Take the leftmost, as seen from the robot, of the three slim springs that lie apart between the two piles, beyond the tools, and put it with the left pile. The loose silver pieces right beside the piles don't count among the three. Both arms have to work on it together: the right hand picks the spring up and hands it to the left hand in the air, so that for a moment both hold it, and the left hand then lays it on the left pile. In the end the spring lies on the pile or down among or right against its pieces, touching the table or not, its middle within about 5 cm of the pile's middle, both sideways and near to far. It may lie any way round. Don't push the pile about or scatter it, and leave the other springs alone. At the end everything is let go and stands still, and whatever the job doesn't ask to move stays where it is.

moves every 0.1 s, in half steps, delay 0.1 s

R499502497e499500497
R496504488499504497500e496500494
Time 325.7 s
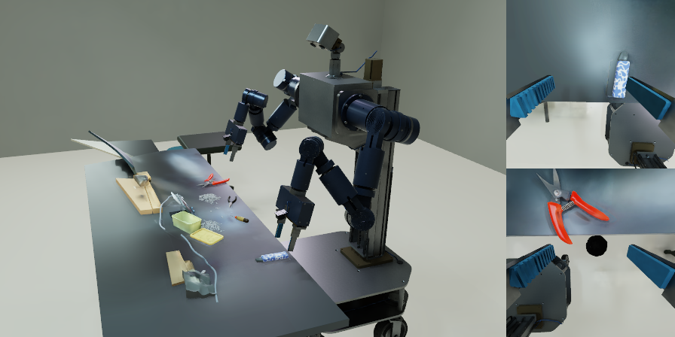C521 R470695799471595493466497594092e508673846 L525695588476596488464502593092e586673589

R494506475495508496500e490500486
R492510463493510495500e489502479
R490514452490514492500e485502471
R490516441489518490500e481500463
R489518430490522488500e476498455
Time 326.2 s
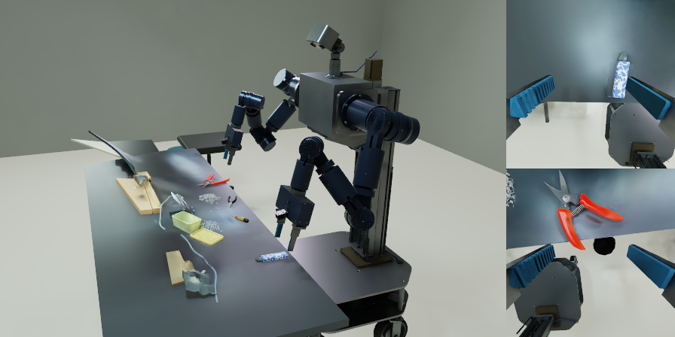C521 R469698790476596489477505597092e506674840 L525695588476596488464502593092e585673589

R488518421490524486500e474496450
R491516414488526485500e473494445
R494514406488528485500e474492442
R494514400491530484500e473488435
R495512396491532484500e473484433
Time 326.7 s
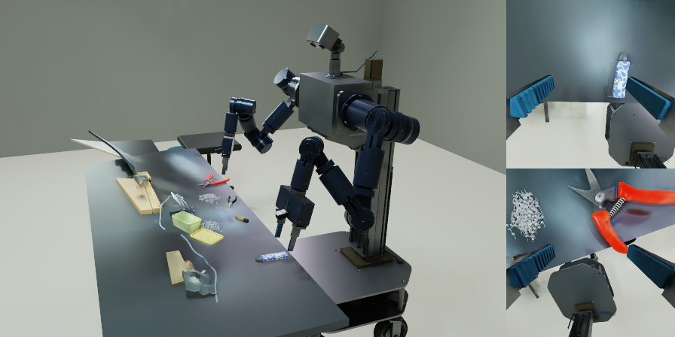C521 R467703767487598484506517598092e499672825 L525695588476596488464502593092e585673589

R500510396493532485500e476480432
R502508396495534483500e476476427
R504506395497538484500e478472426
R506502396498538487500e480468427
R507500400498538487500e484464428
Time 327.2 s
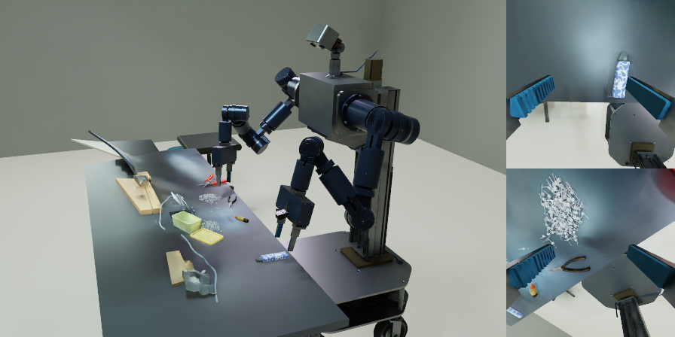C521 R468706739497598482543518588092e493666806 L525695588476596488464502593092e585673589

R507500405500540489500e488460428
R508498409503540492500e490458428
R505496417503540492500e494454430
R503494422502542494500e499454434
R503492429503542497500e503452435
